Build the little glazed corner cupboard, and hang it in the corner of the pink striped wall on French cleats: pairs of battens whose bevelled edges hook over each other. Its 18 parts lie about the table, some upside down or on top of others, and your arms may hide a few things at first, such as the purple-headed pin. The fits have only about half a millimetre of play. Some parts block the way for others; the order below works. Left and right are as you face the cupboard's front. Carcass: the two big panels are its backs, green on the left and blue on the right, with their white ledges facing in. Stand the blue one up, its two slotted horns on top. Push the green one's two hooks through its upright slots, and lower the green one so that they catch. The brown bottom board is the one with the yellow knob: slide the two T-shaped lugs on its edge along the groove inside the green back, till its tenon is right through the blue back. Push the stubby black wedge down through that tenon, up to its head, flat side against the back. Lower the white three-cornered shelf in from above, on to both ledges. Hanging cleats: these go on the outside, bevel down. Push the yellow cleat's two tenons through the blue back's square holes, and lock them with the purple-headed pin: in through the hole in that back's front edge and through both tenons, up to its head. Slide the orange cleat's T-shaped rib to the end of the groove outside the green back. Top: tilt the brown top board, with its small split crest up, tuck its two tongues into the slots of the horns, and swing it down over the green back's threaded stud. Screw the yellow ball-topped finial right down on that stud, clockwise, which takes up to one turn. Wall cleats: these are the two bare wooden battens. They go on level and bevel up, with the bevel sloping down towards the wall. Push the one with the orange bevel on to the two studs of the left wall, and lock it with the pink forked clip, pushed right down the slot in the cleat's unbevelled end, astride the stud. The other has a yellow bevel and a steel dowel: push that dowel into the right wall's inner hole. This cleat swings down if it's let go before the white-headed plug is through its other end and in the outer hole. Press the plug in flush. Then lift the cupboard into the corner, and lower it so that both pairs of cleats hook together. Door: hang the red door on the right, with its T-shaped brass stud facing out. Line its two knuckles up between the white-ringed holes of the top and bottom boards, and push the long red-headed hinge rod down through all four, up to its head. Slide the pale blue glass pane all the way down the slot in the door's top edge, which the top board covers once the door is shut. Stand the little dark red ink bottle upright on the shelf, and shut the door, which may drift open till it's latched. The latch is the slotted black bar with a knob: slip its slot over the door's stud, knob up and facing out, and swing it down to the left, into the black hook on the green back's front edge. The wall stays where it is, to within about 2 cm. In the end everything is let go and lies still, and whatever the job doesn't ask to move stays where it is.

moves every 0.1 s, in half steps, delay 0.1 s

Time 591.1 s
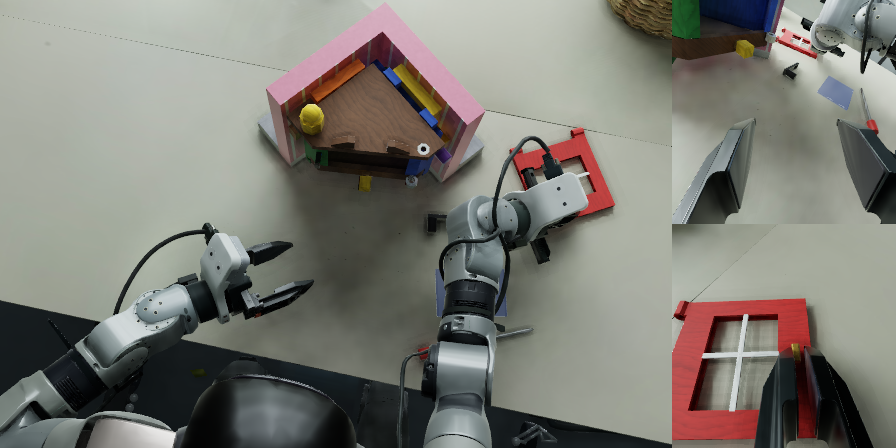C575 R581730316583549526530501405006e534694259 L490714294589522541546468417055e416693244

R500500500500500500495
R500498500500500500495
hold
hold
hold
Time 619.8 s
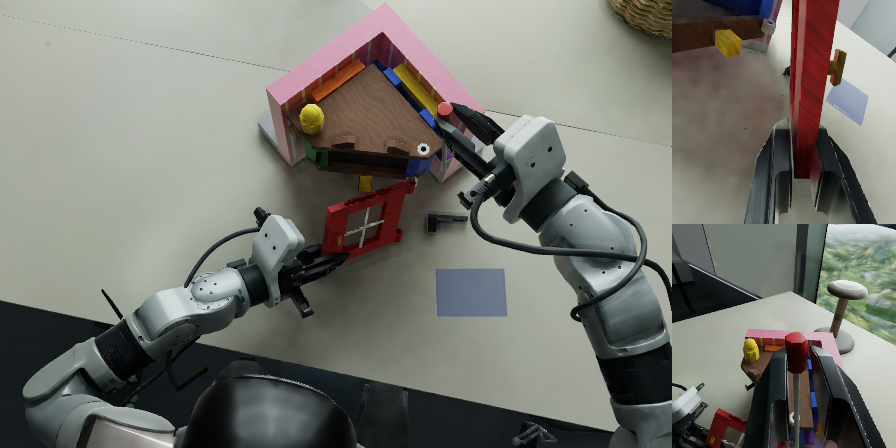C575 R525655319435510576576497565014e567656239 L504719299586530541549465420009e426700254

R505458502515504514490e502512499
R499466498510500505490e501508502
R501474497507500502490
R503476497506502500490
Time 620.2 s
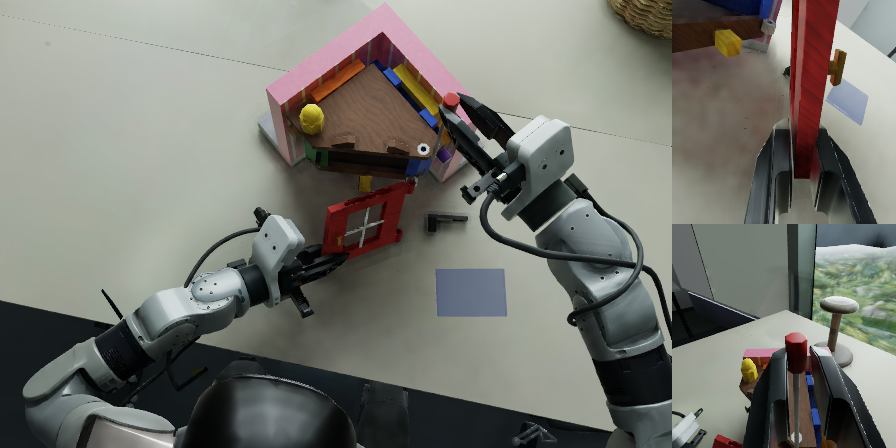C575 R526652320437501578578501563014e567659239 L504719299586530541549465420009e426700254

R501480497506500500490
R499484498
R499488498
R500492500
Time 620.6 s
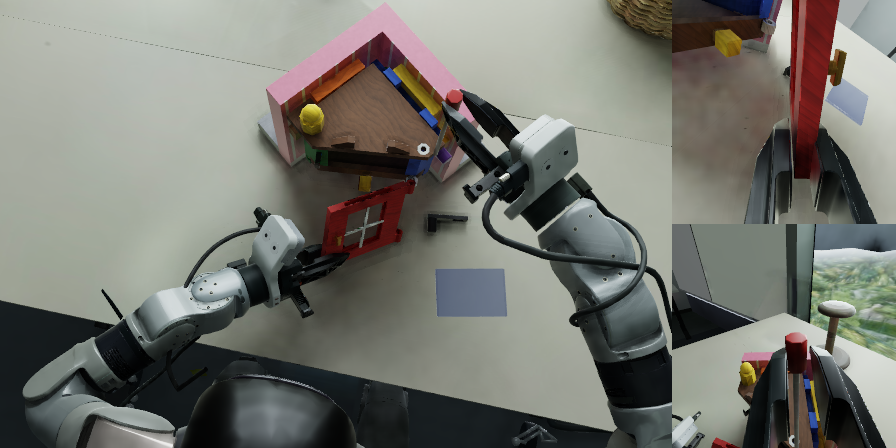C575 R526650320438500578578500562014e567658239 L504719299586530541549465420009e426700254

R500496500
hold
hold
hold
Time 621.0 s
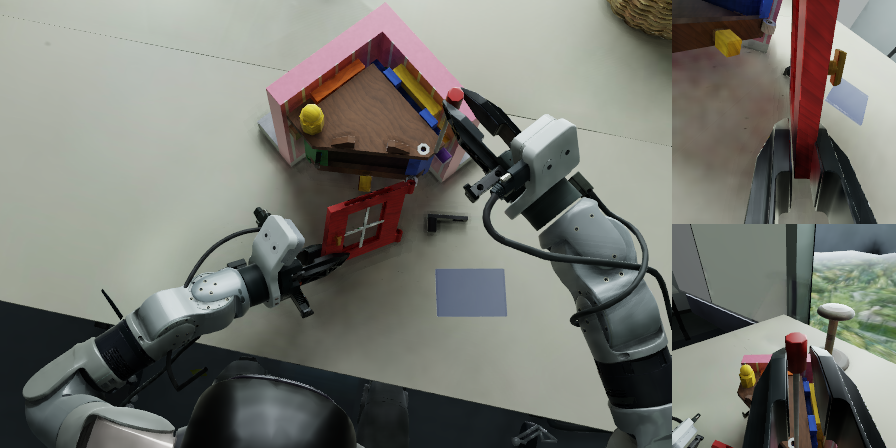C575 R526649320438499578578499562014e567658239 L504719299586530541549465420009e425700255

L500470500
L500440500
L499446498
L501472497
L500494500
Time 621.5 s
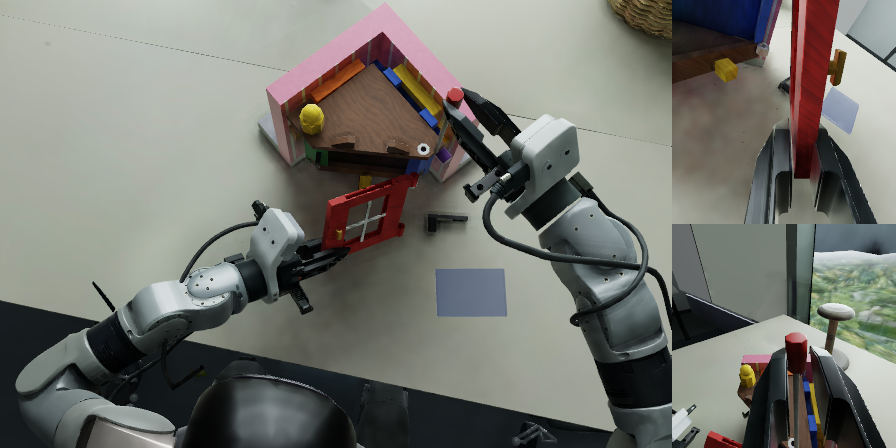C575 R526649320438499578578499562014e567658239 L504712299586530540549466420009e424698257

L498498501
L498496501
L499496503
hold
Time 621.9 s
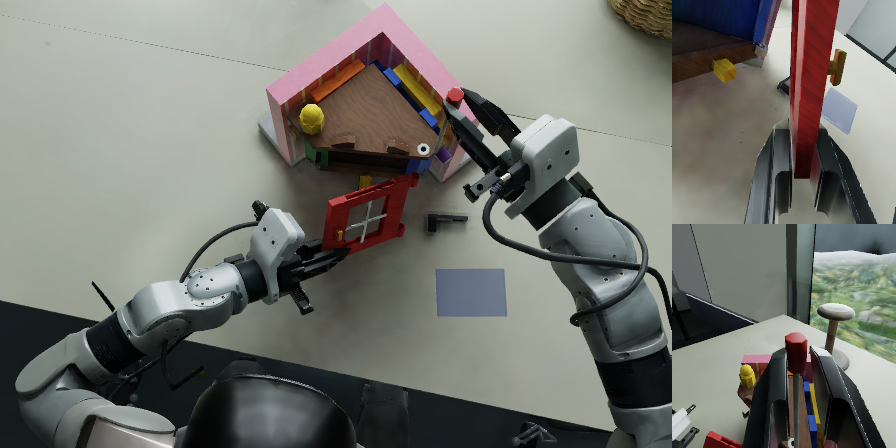C575 R526649320438499578578499562014e567658239 L504712299586530541549466420009e424698257

hold
hold
Le486478515
Le478456533
Le477444542
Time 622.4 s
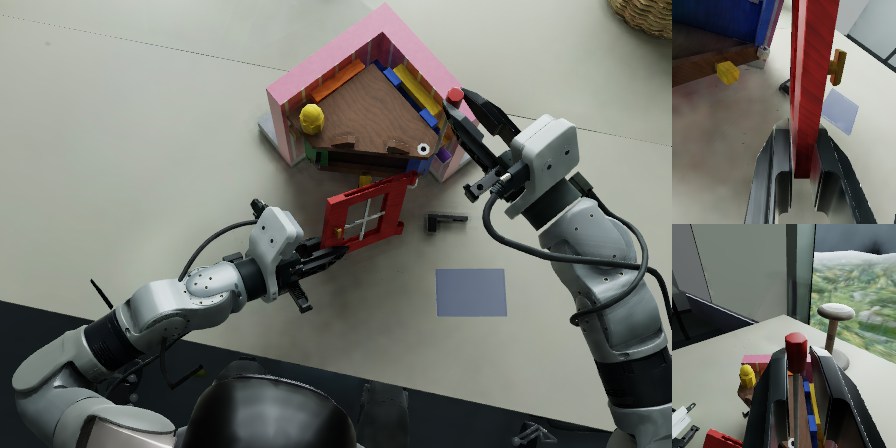C575 R526649320438499578578499562014e567658239 L503711300586530541550467420009e424697258

L502506493
L499506496
L495500504
L494498508
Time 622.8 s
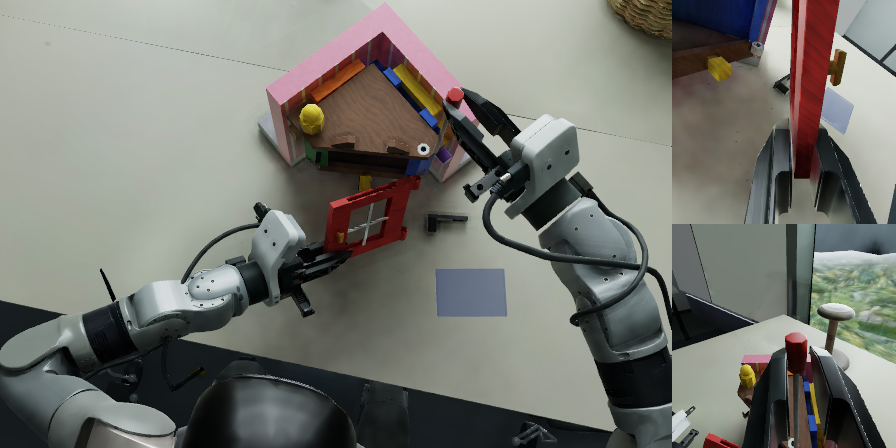C575 R526649320438499578578499562014e567658239 L504712299587530540549465420009e421692262

L496498506
L497500503
hold
hold
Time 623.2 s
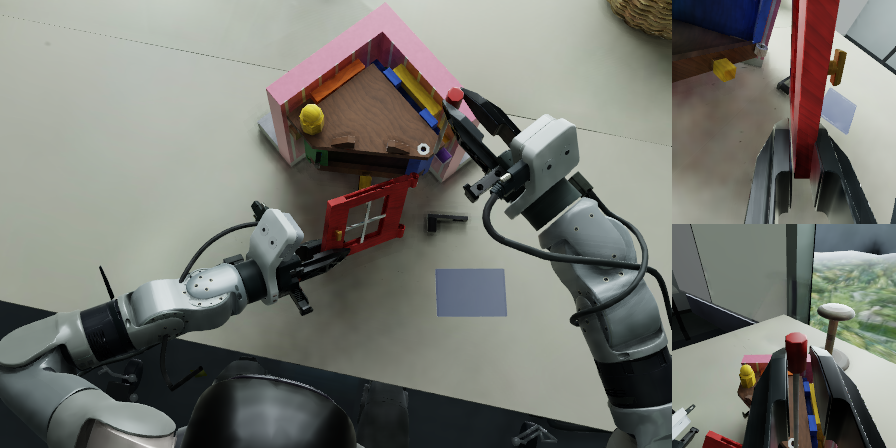C575 R526649320438499578578499562014e567658239 L504712299586530540549465420009e421691262

L502502506515494499491
L506506506527490499491
L509508507539486497491
L508508506542486498491
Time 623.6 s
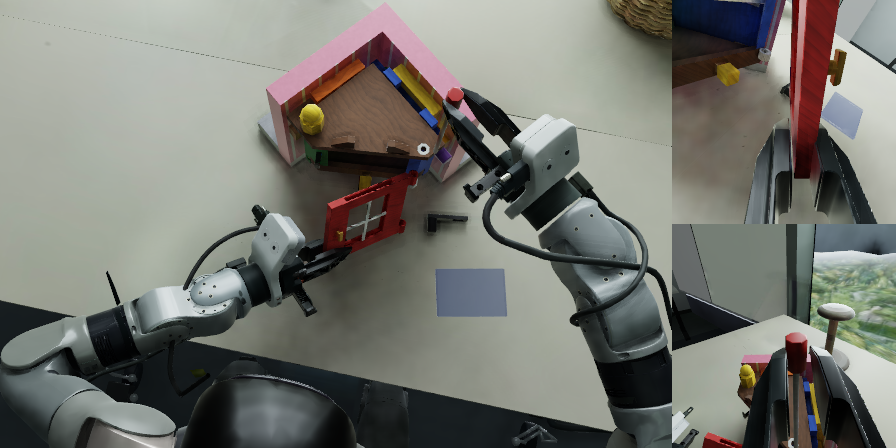C575 R526649320438499578578499562014e567658239 L505712300585525546552471420009e422693261

L508508506544486497491
L508508506544486497491
L508510504542486498491
L507510502542486498491
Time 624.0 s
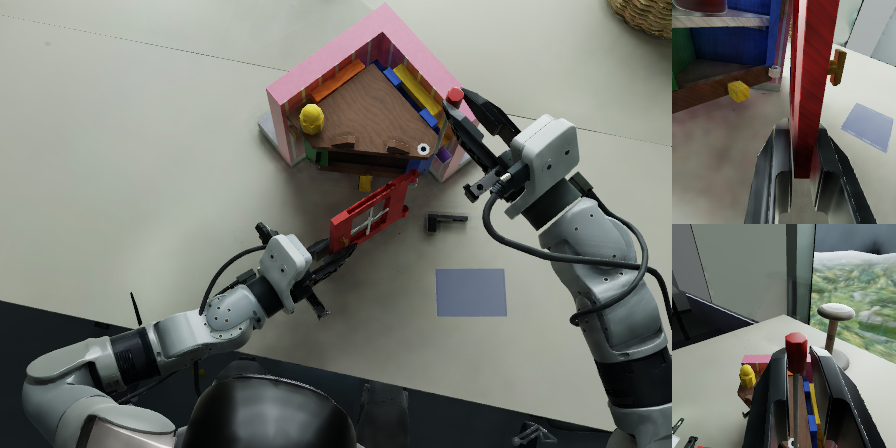C575 R526649320438499578578499562014e567658239 L506714302580509560560490421009e427700257

L519496506532490499491
L532482512521496499491
L525484506509500501491
L513498500
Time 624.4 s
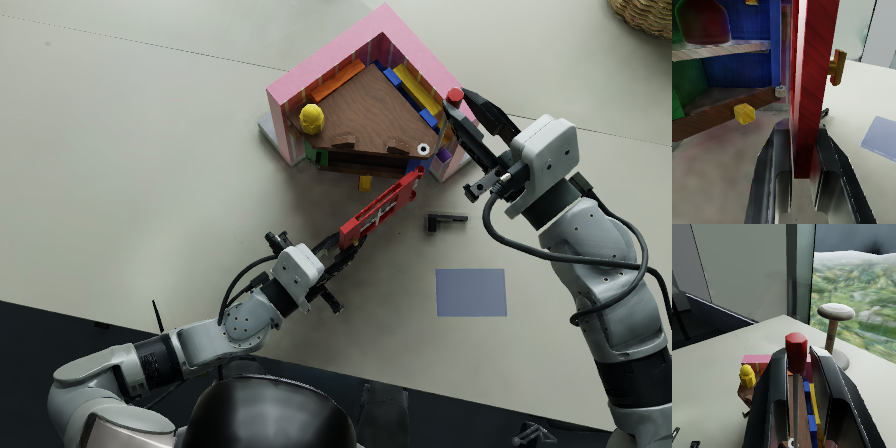C575 R526649320438499578578499562014e567658239 L510712305577498564564501423009e432704256

L504504494
L504500494
L504500492
L504500492
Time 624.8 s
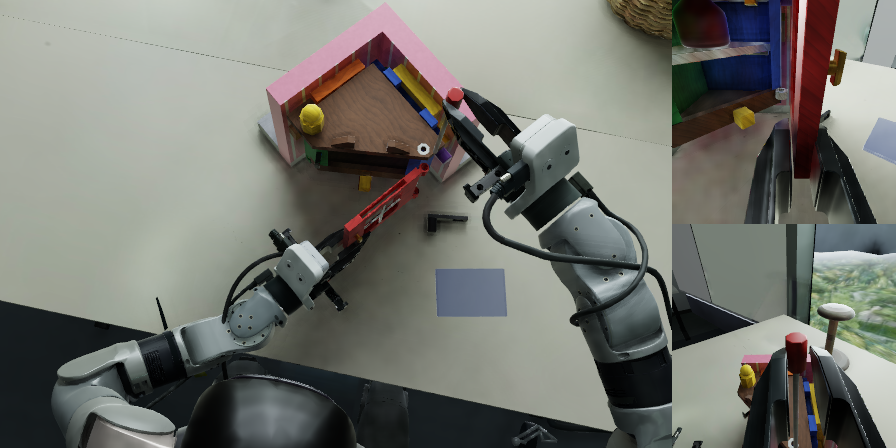C575 R526649320438499578578499562014e567658239 L510713305577499564564501423009e432704256

L504500494
L503502497
hold
hold
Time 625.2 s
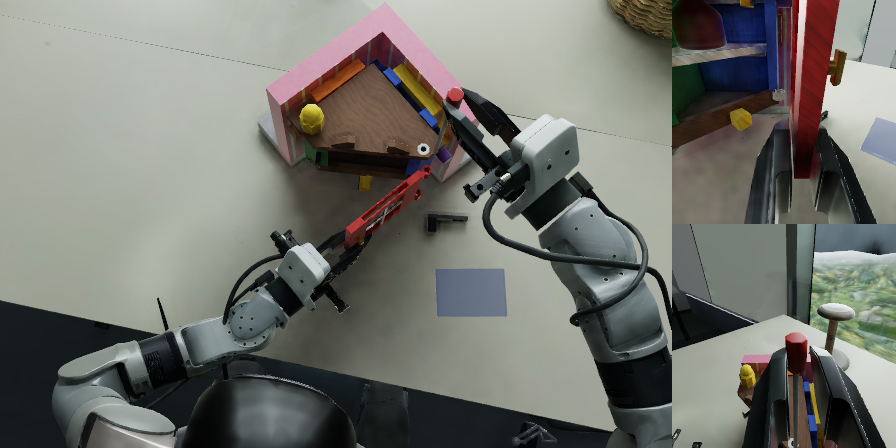C575 R526649320438499578578499562014e567658239 L510713304577500564564502423009e432704256

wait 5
L492500503
L486498507
L479498512
L476496515
L483496512
L485496512
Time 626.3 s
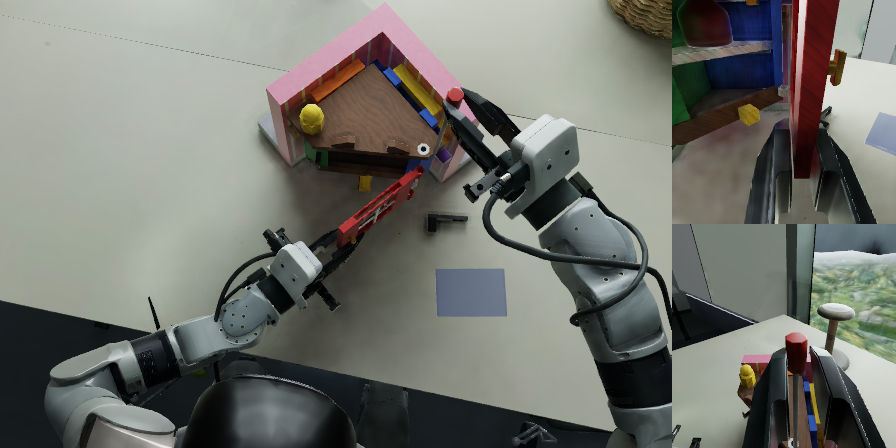C575 R526649320438499578578499562014e567658239 L508713305578500563563503422009e430703256

L485496512
L483498512500498500491
L492498513
L501496515
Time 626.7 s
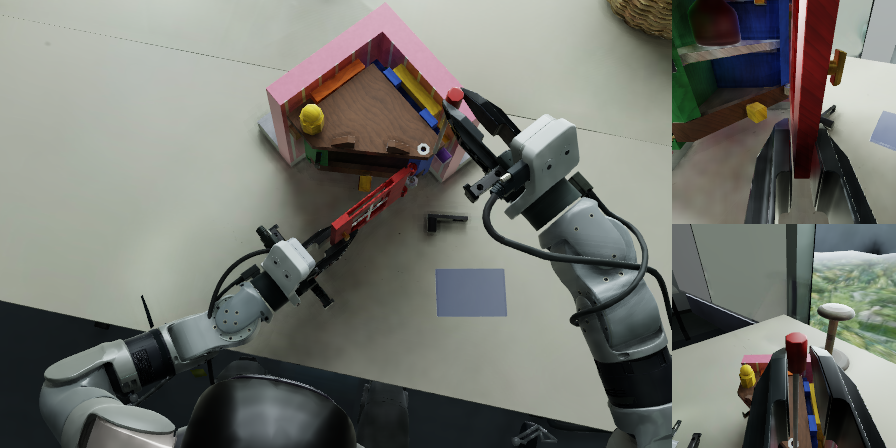C575 R526649320438499578578499562014e567658239 L506713306578500563563503422009e430702256

L505496515
L505496513
L500498511
L498496507
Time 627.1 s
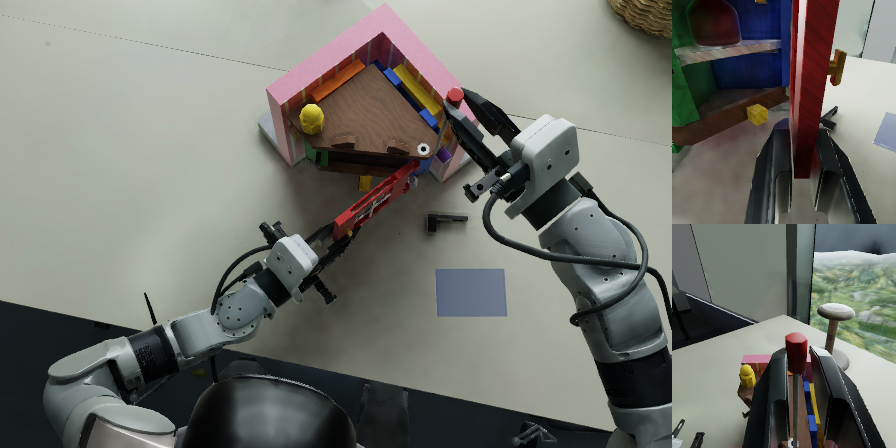C575 R526649320438499578578499562014e567658239 L507713307577500563563503423009e430702257

L496494508
L498494507
L498494507
L498494505
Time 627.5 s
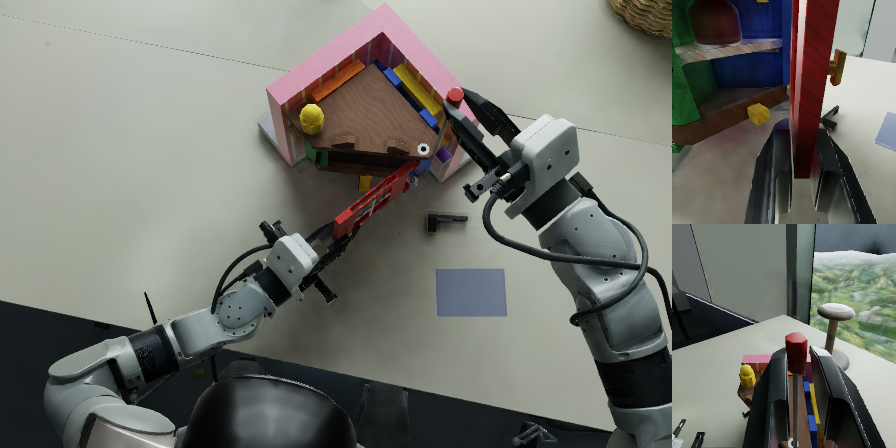C575 R526649320438499578578499562013e567658239 L507713307577500563563503423009e430702257

L499496503
hold
hold
hold
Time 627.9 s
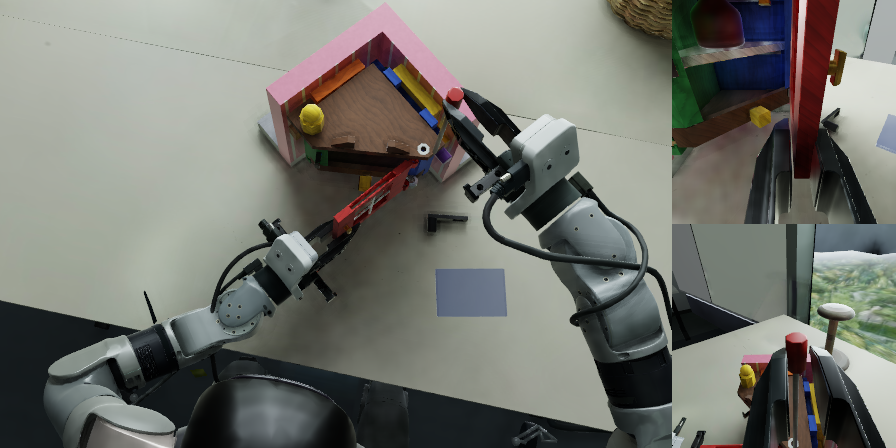C575 R526649320438499578578499562013e567658239 L507713308577500564564503423009e430702257

L501500502
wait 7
L503500503
L506500506
L509500507
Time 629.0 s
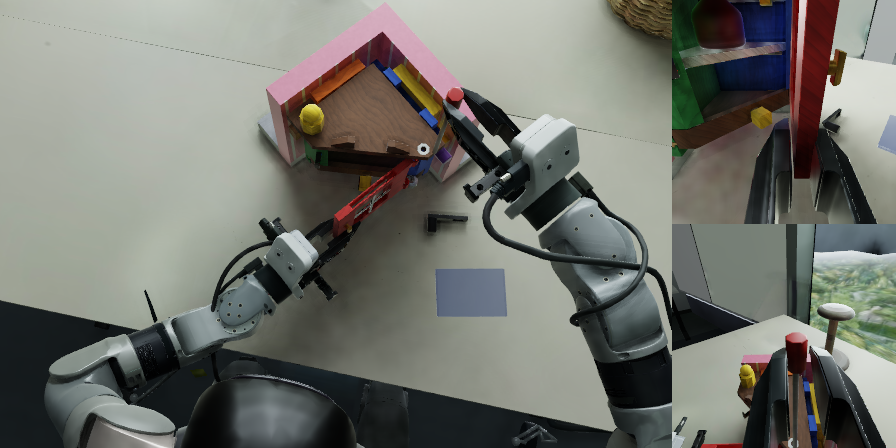C575 R526649320438499578578499562013e567658239 L507712308577499564564503423009e431702258

L509502507
L511502507
L511502507
L506502504
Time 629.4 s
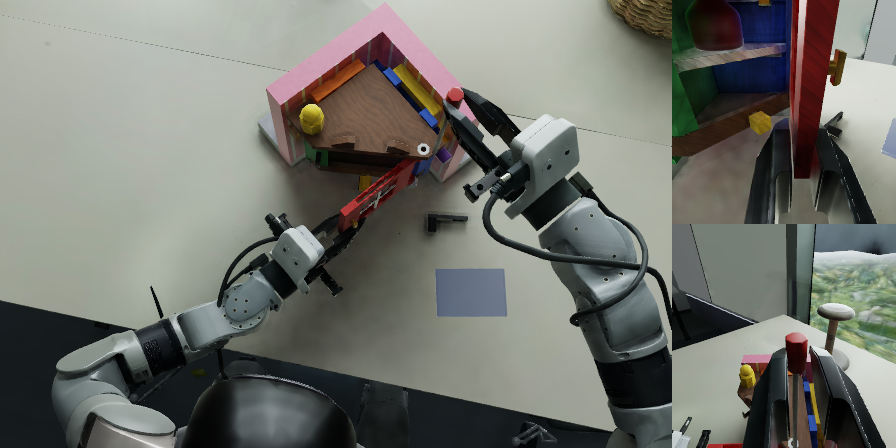C575 R526649320438499578578499562013e567658239 L509712310577499564564503423009e432703259

hold
hold
hold
R497502503
R494506506499498503490
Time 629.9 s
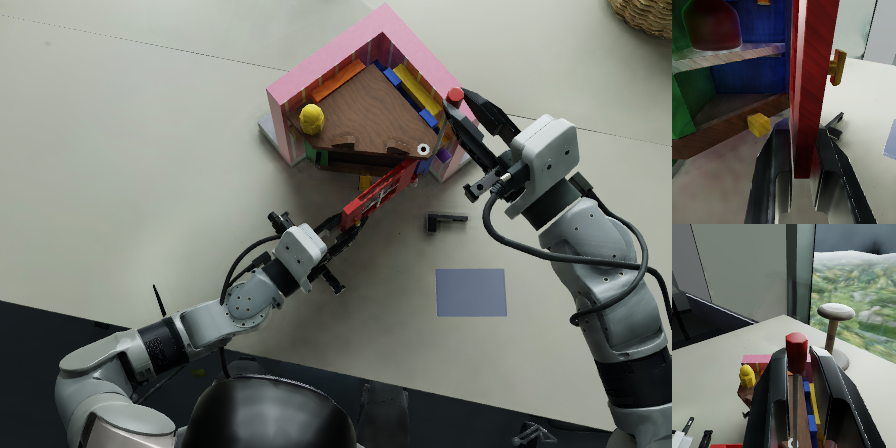C575 R526649320438499578578499562013e567659239 L509713310577499564564503423009e433703259

R491508510
R489510512498498501490
R489508512500496500490
R494504506
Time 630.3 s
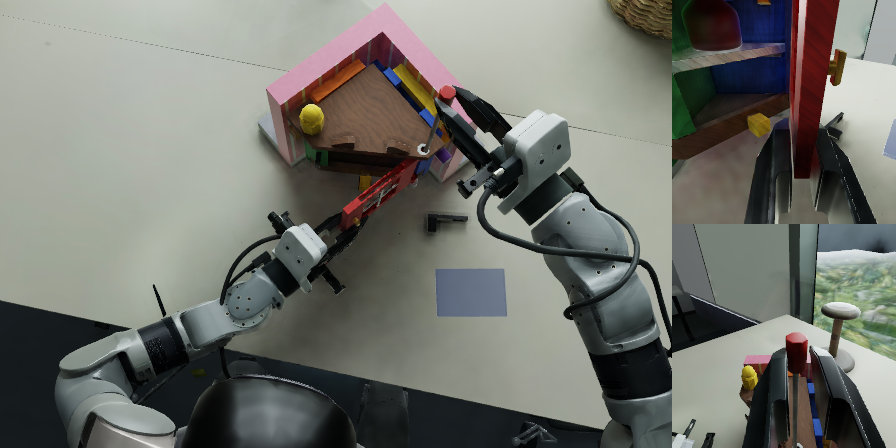C575 R524651321436499577577501564013e567660241 L509713310577499564564503423009e433703259

hold
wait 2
R499498498
R501500497503500497490
hold
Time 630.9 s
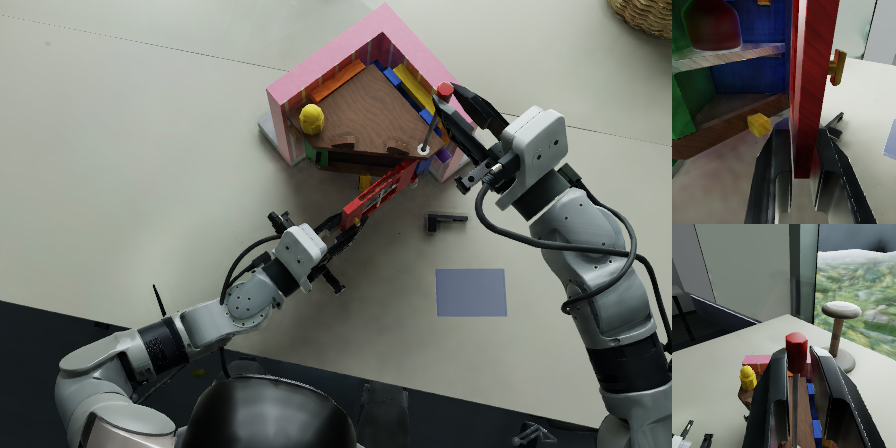C575 R524651322436499577577501564014e567660242 L509713310577499564564503423009e433703259

hold
hold
hold
hold
hold
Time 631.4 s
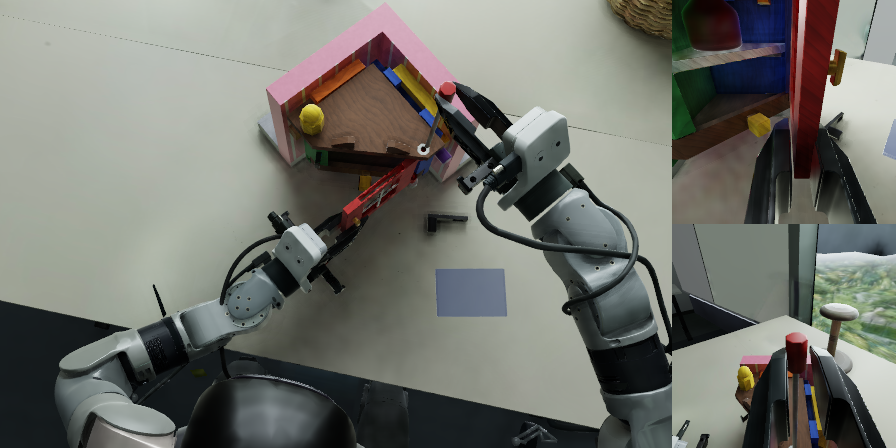C575 R524651322437498577577500563014e567660241 L509713310577500564564503423009e433703259

hold
hold
R497502499
R497502499
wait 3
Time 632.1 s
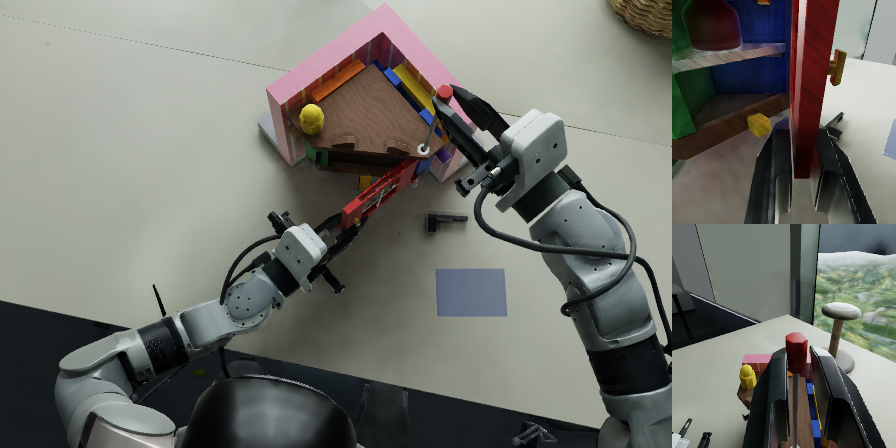C575 R524652322436498577577500564014e567660241 L509713310577500564564503423009e433703259

hold
R500502500
R500506500
R500506500
R500506500
R501506502
R501508502
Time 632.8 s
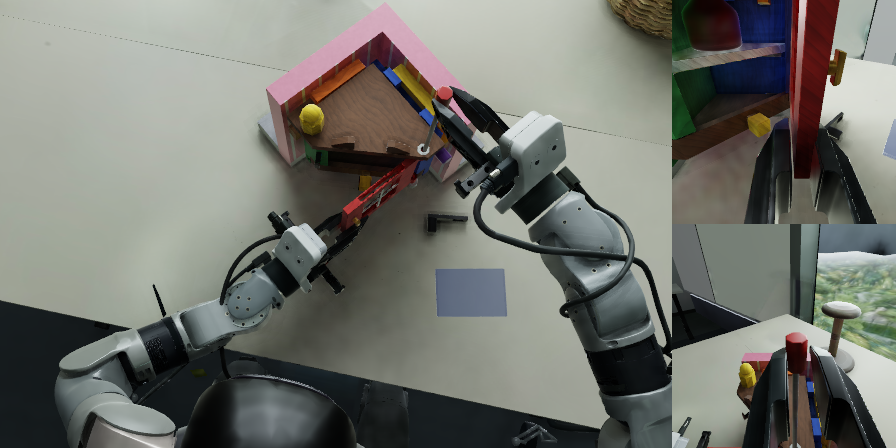C575 R524653321436498577577500564014e567661241 L509713310577500564564503423009e433703259

R499508503
R498508501
R498510501
R500510500
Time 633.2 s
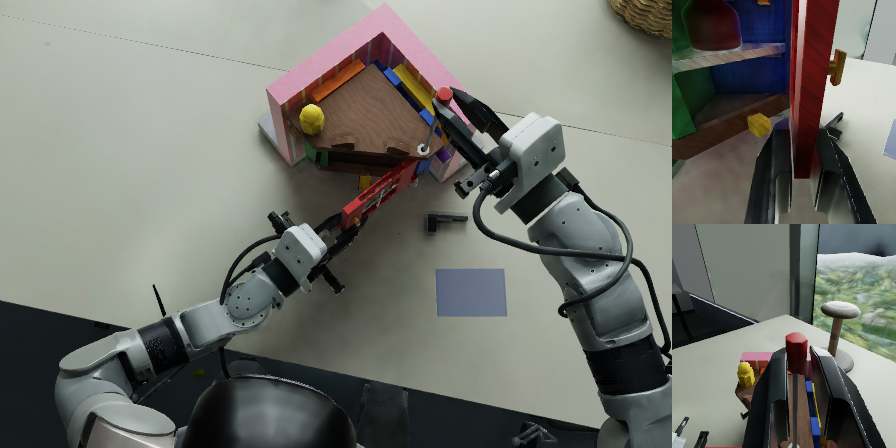C575 R524653322436498577577499564014e567661241 L509713310577500564564503423009e433703259

R500510500
R498508501
R498506501
R498506501
